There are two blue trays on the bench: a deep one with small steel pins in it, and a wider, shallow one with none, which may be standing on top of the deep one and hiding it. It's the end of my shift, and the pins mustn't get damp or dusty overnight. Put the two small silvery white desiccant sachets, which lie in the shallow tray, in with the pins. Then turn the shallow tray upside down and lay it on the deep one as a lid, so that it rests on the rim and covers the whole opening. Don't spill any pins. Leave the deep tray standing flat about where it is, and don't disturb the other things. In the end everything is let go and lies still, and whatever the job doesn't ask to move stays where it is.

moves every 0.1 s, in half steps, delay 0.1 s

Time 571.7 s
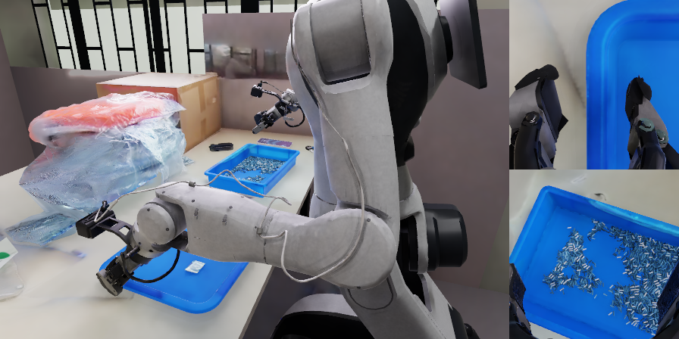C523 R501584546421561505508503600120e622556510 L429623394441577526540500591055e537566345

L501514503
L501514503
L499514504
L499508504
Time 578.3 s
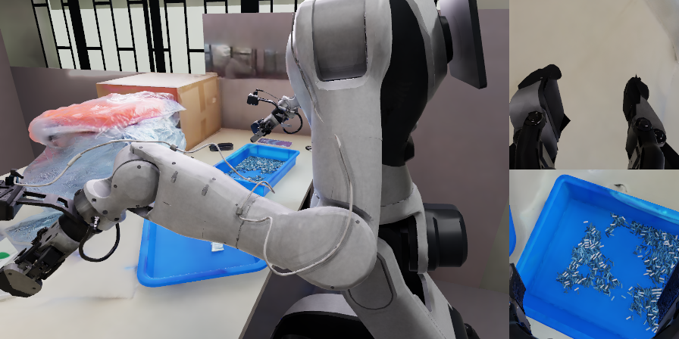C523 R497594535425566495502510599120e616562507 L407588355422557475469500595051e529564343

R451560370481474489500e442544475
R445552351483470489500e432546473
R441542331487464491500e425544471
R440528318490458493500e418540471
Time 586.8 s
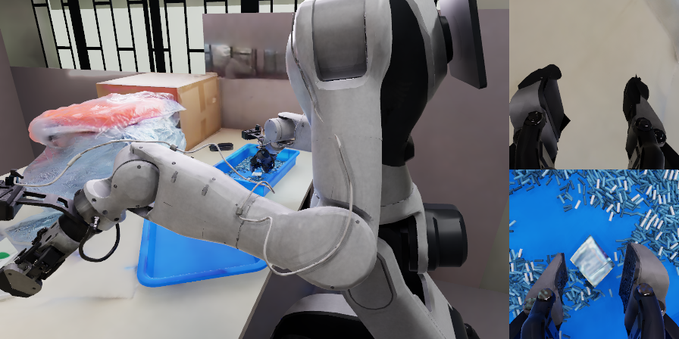C523 R507623550466580550584502554048e594574479 L407588355422557475469500595051e529564343

R497416505502500501505
R495412504502500501505
R492408504
R493408503
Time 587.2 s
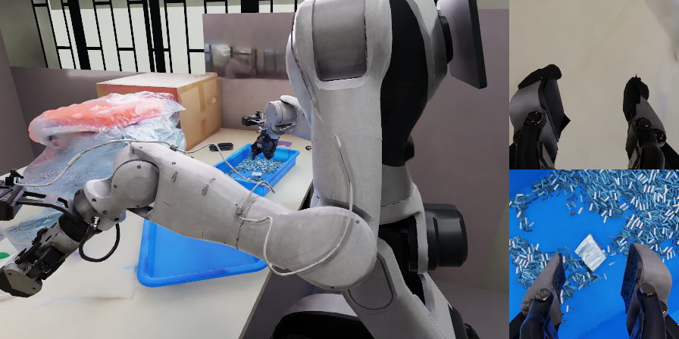C523 R507608550467580550584501554052e594574480 L407588355422557475469500595051e529564343

R495442504
R492476504e489502495
R497496501e493500493
hold
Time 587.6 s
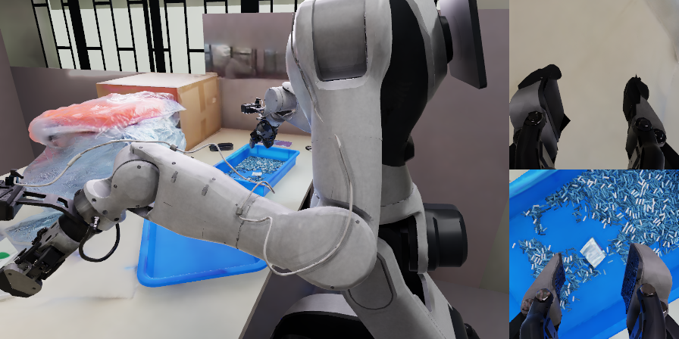C523 R506601550466580550584502554052e592575482 L407588355422557475469500595051e529564343

hold
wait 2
R487502491499496502500e496502502
R449512461494486501500e482504505
R403522415491470503500e466508508
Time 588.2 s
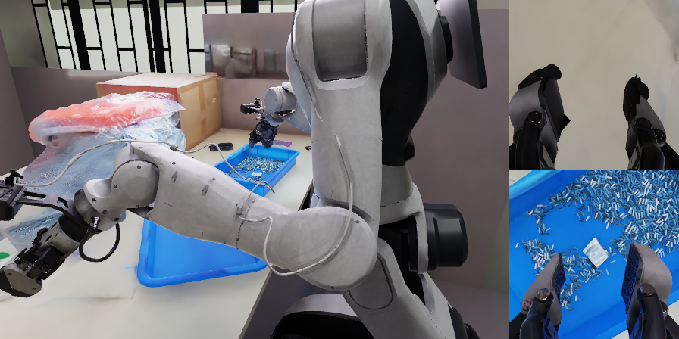C523 R502602547464580548582503557052e589575482 L407588355422557475469500595051e529564343

R366524370489456505500e453510512
R348520333488446504500e441510515
R348514304491438503500e432508519
R364508288496434502500e430504518
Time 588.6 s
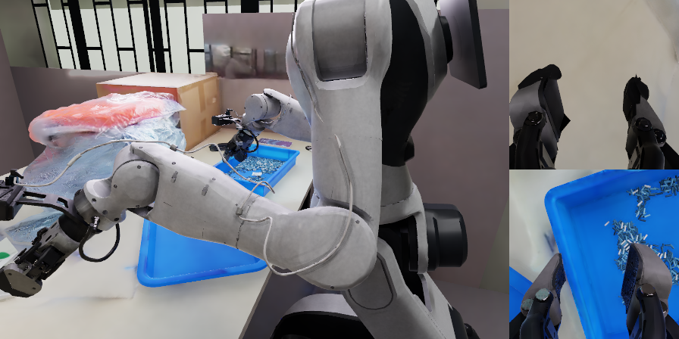C523 R473606515448582525556511582052e579577484 L407588355422557475469500595051e529564343

R391510283502434501500e430500518
R420510295507436500500e433498517
R448514321513442499500e440494517
R471516359514452497500e448494516
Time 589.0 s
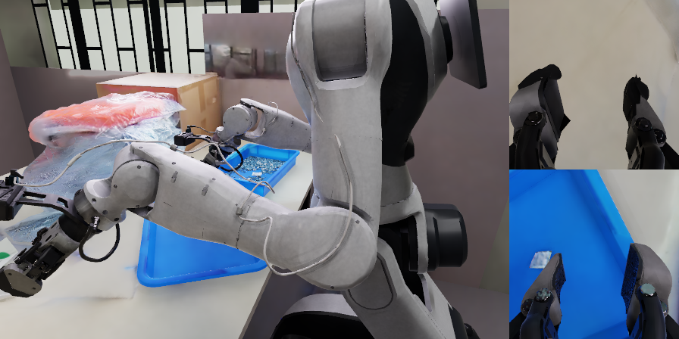C523 R456609474442582503516508598052e567577487 L407588355422557475469500595051e529564343

R487518399514464497500e460494512
R493512442510478500500e477496509
R499506477503490499500e489498505
R499502497
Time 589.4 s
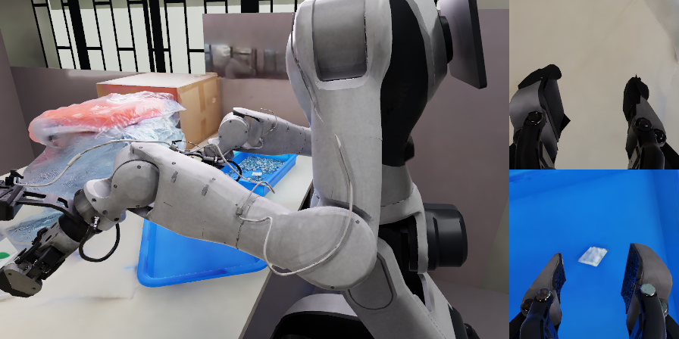C523 R454611459443582497498502600052e561576489 L407588355422557475469500595051e529564343

hold
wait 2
R501520503502508501507
R502536501502516501507
R506550495499516497505
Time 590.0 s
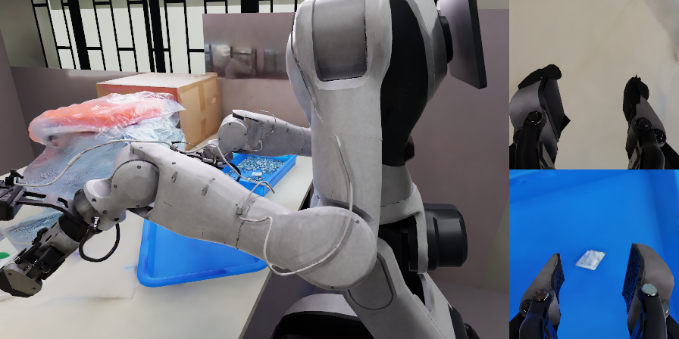C523 R453614461442582502504501600058e561576488 L407588355422557475469500595051e529564343

R505554493499516497500
R505550496499512497500
R506546495499506497500
R503542495
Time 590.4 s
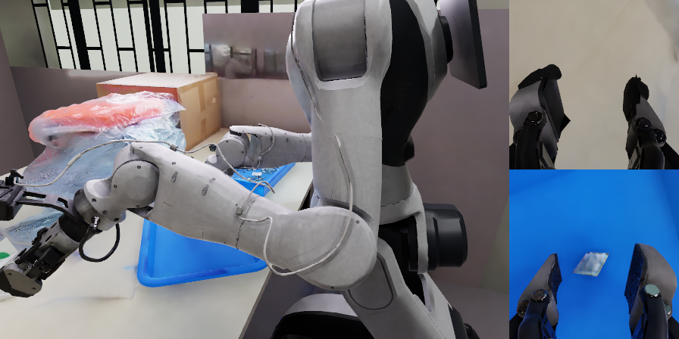C523 R453624461443582507512500599059e562576484 L407588355422557475469500595051e529564343

R503542495
R504524498498502499460
R504508498498500499460
R501500496500500500460
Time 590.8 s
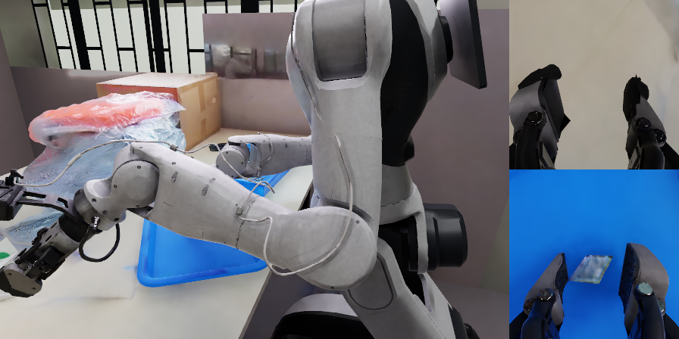C523 R454629461444582507513501599024e562576483 L407588355422557475469500595051e529564343

R503502495500500500471
R502502497500500500480
R503502495498500499481
R502502497498500499481
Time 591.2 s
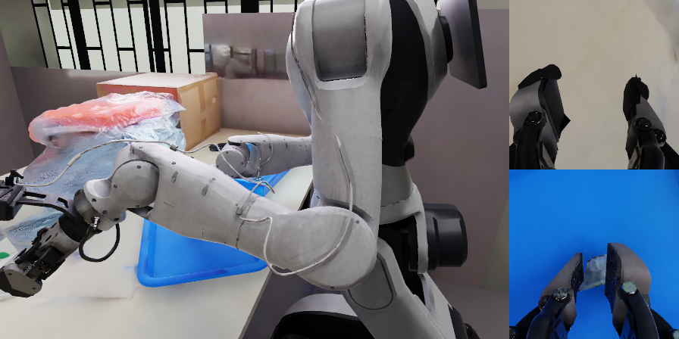C523 R454629461443582507513501599018e562576483 L407588355422557475469500595051e529564343

R502502497
R502470497
R501440498
R494414501
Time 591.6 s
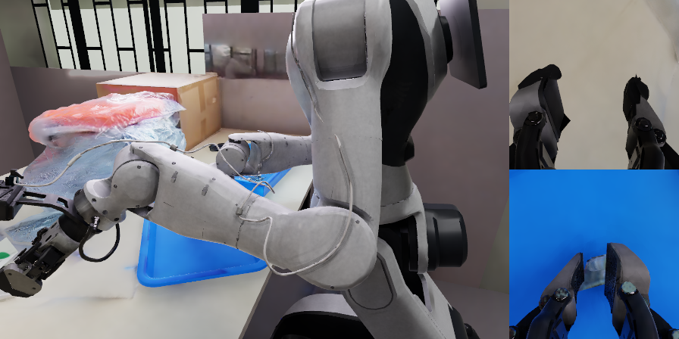C523 R455624459445583506513501599014e562576484 L407588355422557475469500595051e529564343

R492408504502500504486
R491408503501500506486
R491408503499500504486
R500500500500500500490
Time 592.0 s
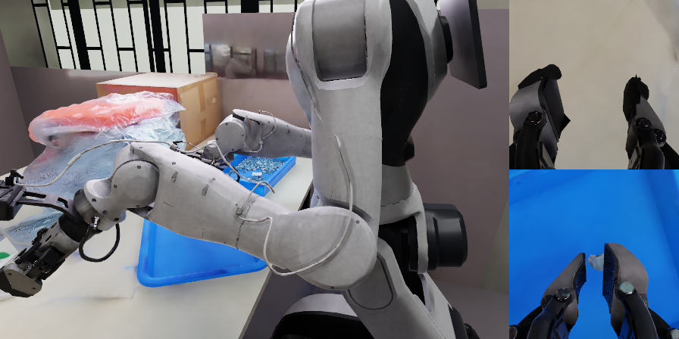C523 R455607460445583507513501599014e560576484 L407588355422557475469500595051e529564343

R500500500
R512500503
R492478504
R495494504
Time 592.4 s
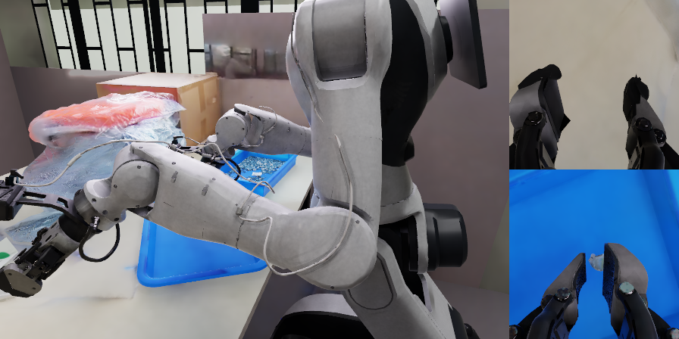C523 R456608460445584506513501599014e559575485 L407588355422557475469500595051e529564343

R496496502
R496496502
R496496502
R496496502
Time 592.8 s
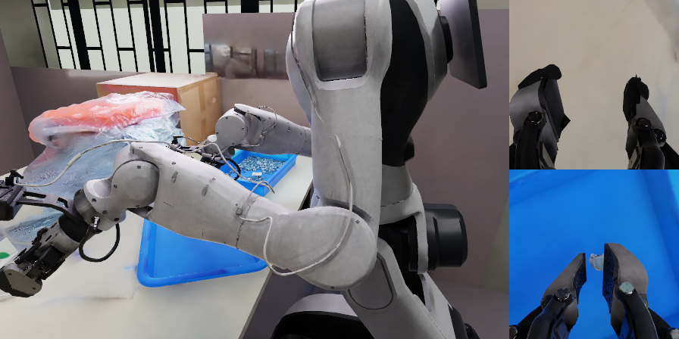C523 R456608460445583507513501599014e559575485 L407588355422557475469500595051e529564343

R497496501
hold
hold
hold
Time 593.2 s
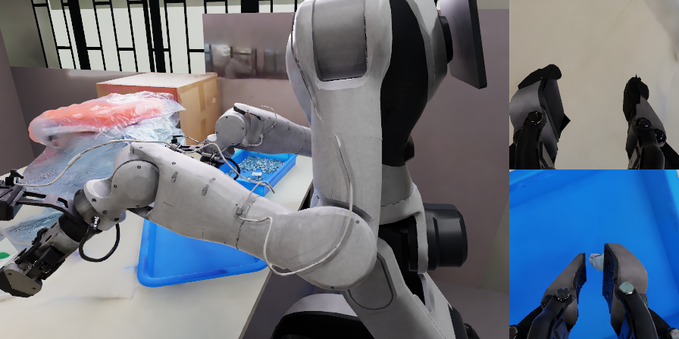C523 R455607460445583507513501599014e559575485 L407588355422557475469500595051e529564343

hold
hold
hold
hold
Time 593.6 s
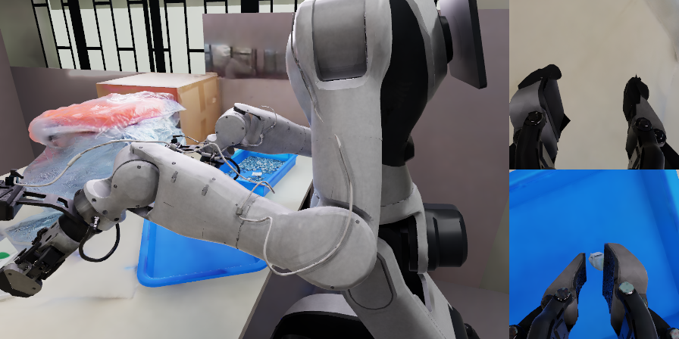C523 R455607460445583507513501599014e559575485 L407588355422557475469500595051e529564343

hold
hold
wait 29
R500486500
R500470500
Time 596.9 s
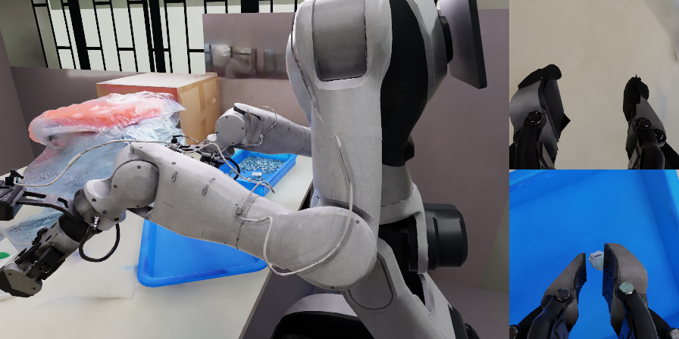C523 R455607460445583507513500599014e558575485 L407588355422557475469500595051e529564343

R498456499
R498450499
R497468498e496496478
R497488498e502498479
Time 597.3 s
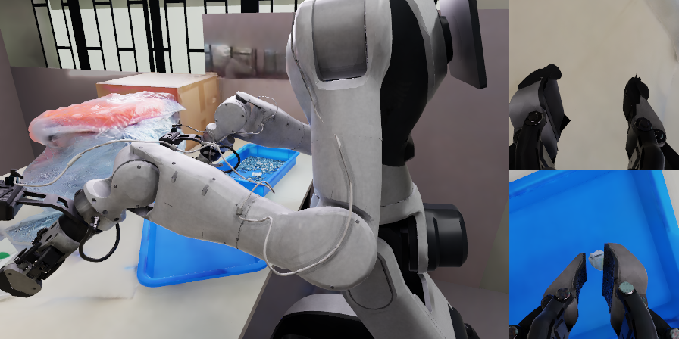C523 R455598460444583507513500599014e557575484 L407588355422557475469500595051e529564343

R502504497
R503504499
hold
hold
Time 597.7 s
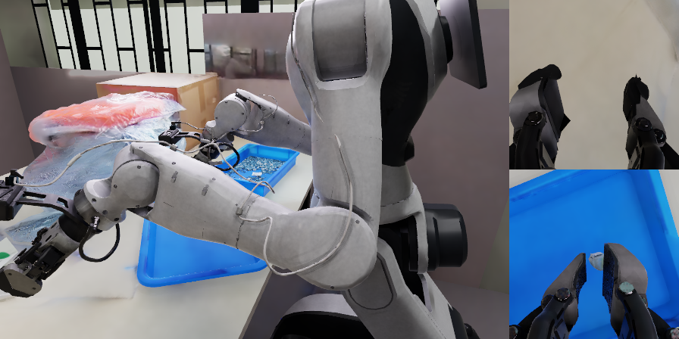C523 R455598460445583507513500599014e557575483 L407588355422557475469500595051e529564343

hold
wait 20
R506506516497506498490e506502502
R522522561492518497490e532508510
R547540622488536497490e567514522
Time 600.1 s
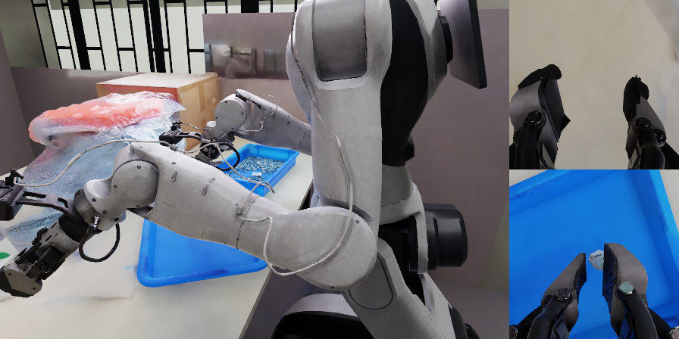C523 R457600464446584507518504598014e562575484 L407588355422557475469500595051e529564343

R580554678488550497490e598516533
R610548715494558498490e618508540
R633532734504560501490e627498541
R642506725513554502490e625486540
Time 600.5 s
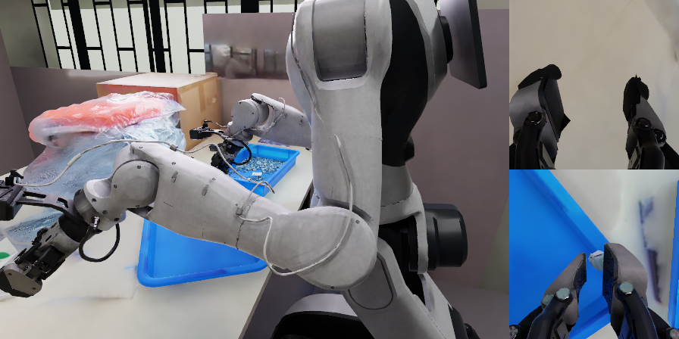C523 R476608505451584523554509584014e580577490 L407588355422557475469500595051e529564343

R636482695518544502490e611478537
R609468649518532502490e585476531
R568472588513518502490e552482519
R528486536506508502490e523492509
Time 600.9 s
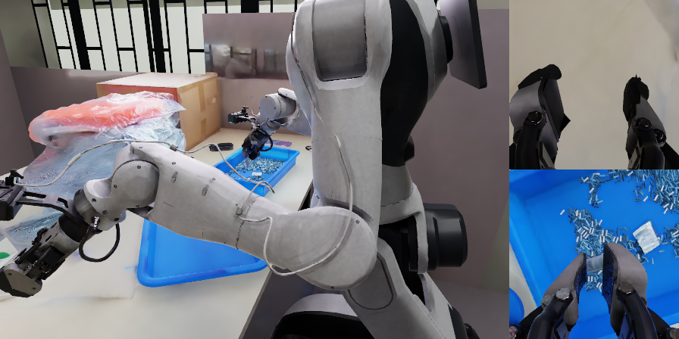C523 R498604536457580543573502569013e597574496 L407588355422557475469500595051e529564343

R507498507
hold
hold
hold
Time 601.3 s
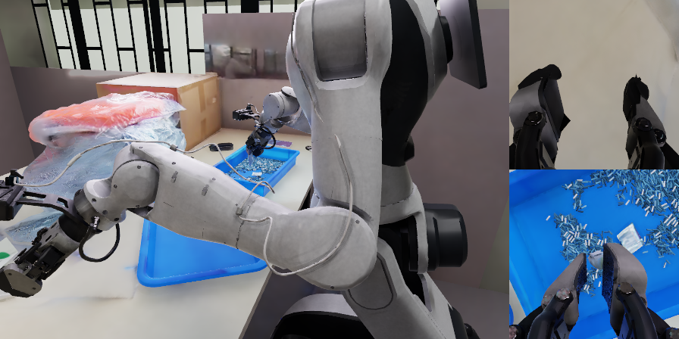C523 R499603536457579544573502568013e600573496 L407588355422557475469500595051e529564343

hold
hold
hold
hold
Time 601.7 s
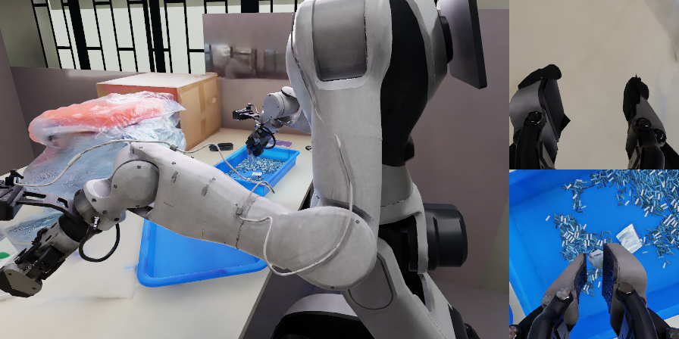C523 R499603537458579544573502568013e600573496 L407588355422557475469500595051e529564343

hold
hold
hold
hold
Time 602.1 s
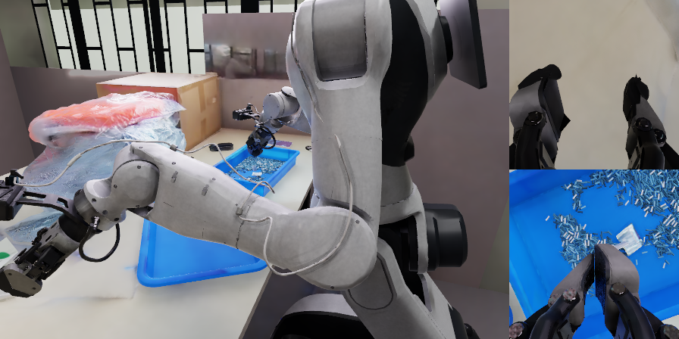C523 R499603537458579544573502568000e600573496 L407588355422557475469500595051e529564343

hold
hold
hold
hold
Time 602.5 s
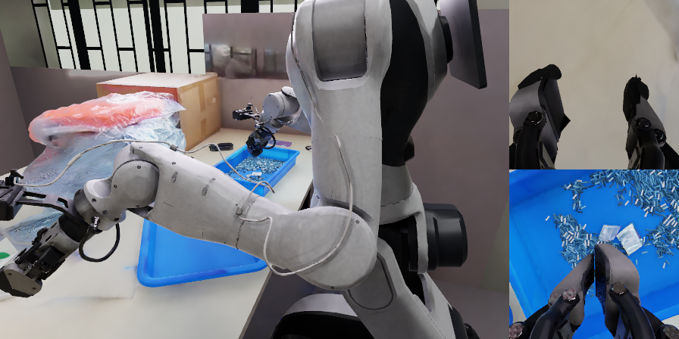C523 R499603537458579544573502568000e600573496 L407588355422557475469500595051e529564343

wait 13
R500520500
R500540500
R504560498499498497500
R504568498e504500466
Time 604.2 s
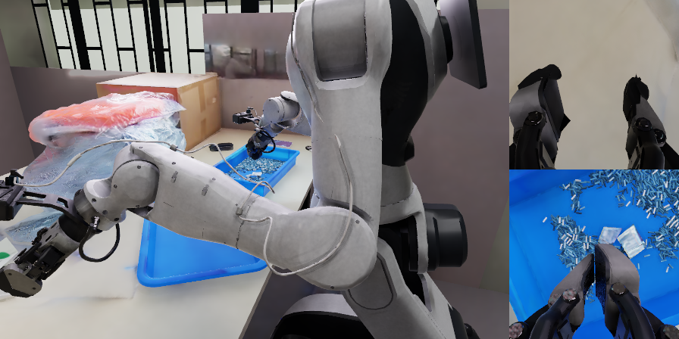C523 R498609537457578545573501568000e601573494 L407588355422557475469500595051e529564343

R505568496e499502463
R505564496
R504558498
R504554498
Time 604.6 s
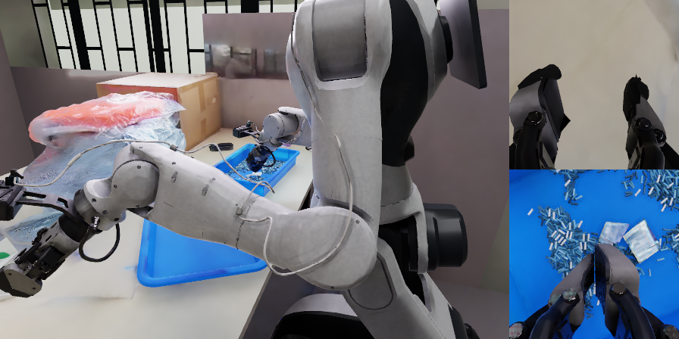C523 R499621537457579544572501569000e601573490 L407588355422557475469500595051e529564343

R502532497499500497531
R502512497499500497531
R498502499500500500523
R498500499499502502506
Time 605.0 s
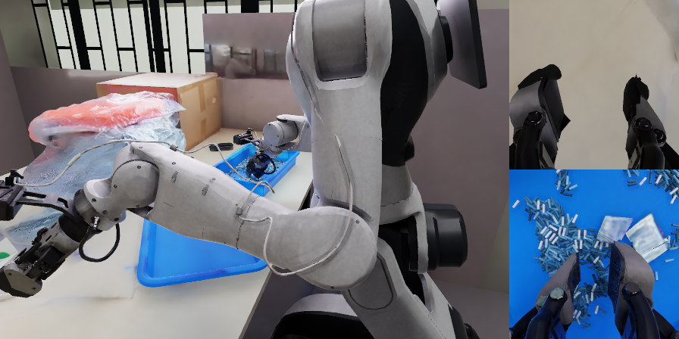C523 R499625537458579544572500569029e601573489 L407588355422557475469500595051e529564343

hold
hold
hold
R498470499
R500438500
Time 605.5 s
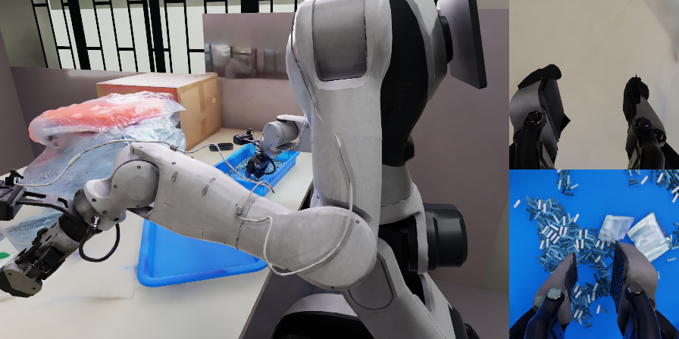C523 R500624536458580544573501568030e601573490 L407588355422557475469500595051e529564343

R495416504502498501493
R496412502502498501493
R494410501
R494410501
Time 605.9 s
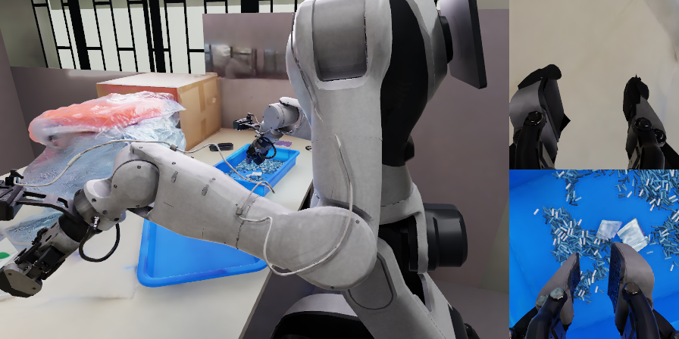C523 R500608537459580544573500568024e600573492 L407588355422557475469500595051e529564343

R493444503e482506498
R493478503e491504489
hold
hold
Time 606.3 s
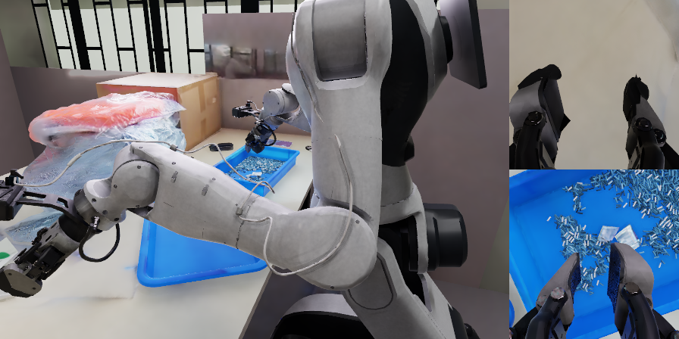C523 R499601537458579544573501569024e598574493 L407588355422557475469500595051e529564343

hold
R496496502506496499500e501500503
R484488506520488499500e502498518
R464476507537474499500e506496538
R446468497554458496500e505492557
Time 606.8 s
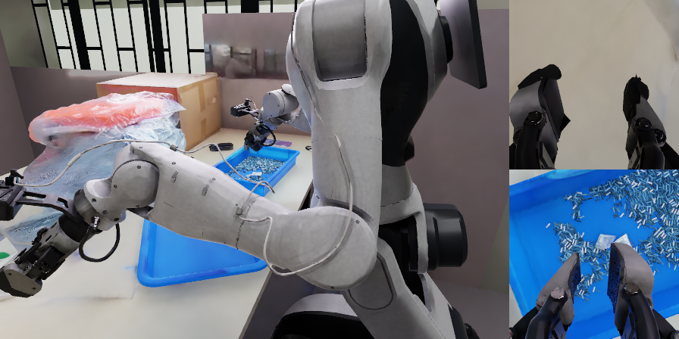C523 R495598538454572551566490574024e599573498 L407588355422557475469500595051e529564343

R431460480567444495500e505486571
R423460450577432494500e507480582
R427468416582422493500e508472588
R441488377583412491500e507464592
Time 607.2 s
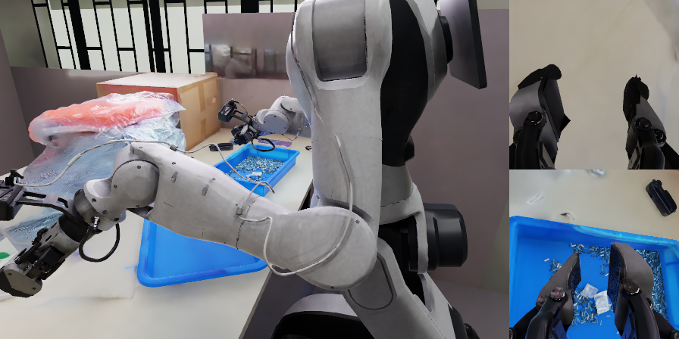C523 R480587530429543556528444578024e600569512 L407588355422557475469500595051e529564343

R467518349580406489500e507456592
R505552334573404485500e505448588
R545582335567406480500e505444581
R582602352559410477500e505444571
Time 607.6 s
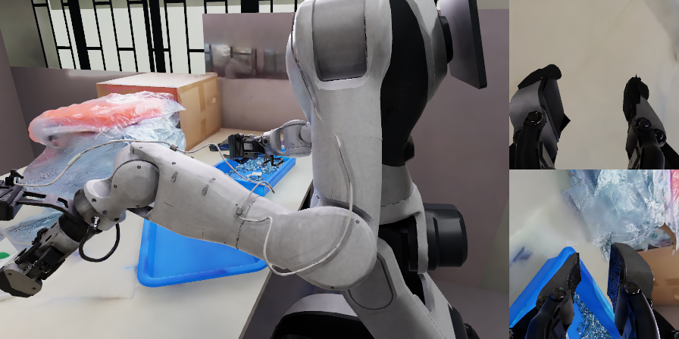C523 R478594496405528516480410538024e601560529 L407588355422557475469500595051e529564343

R607610379550420476500e504446561
R615602414539434478500e502452550
R599582444528452480500e501462534
R564552474516472487500e501478520
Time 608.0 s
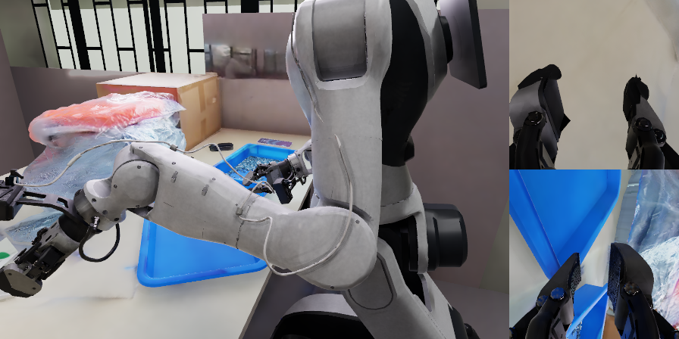C523 R499614476412543481457410495024e601551539 L407588355422557475469500595051e529564343

R526520491506490495500e499490509
R507506500
hold
hold
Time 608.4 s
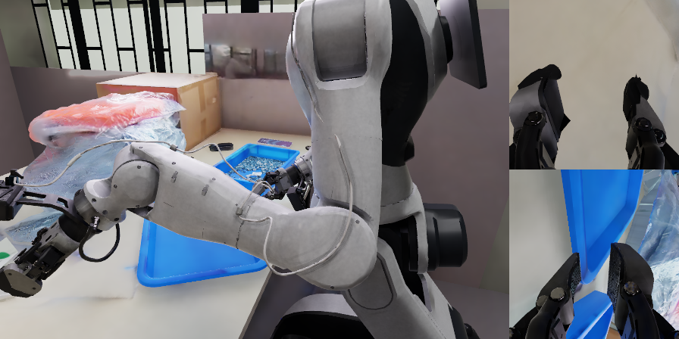C523 R502616475414545478456411491024e601549541 L407588355422557475469500595051e529564343

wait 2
R494514498
R485528497500498500500
R480530494
R479526495
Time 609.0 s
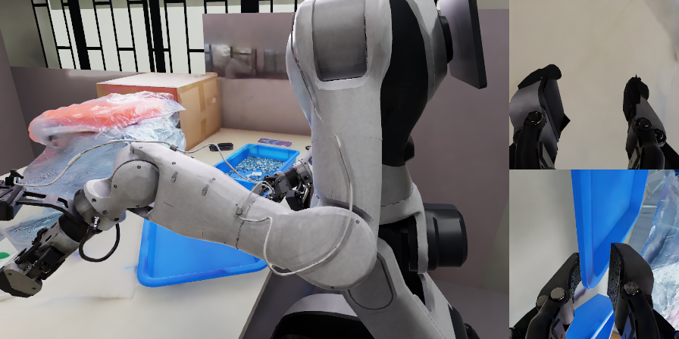C523 R500620475414545477456411489024e600552539 L407588355422557475469500595051e529564343

R478522493
R477518491
R477514491
R477514491
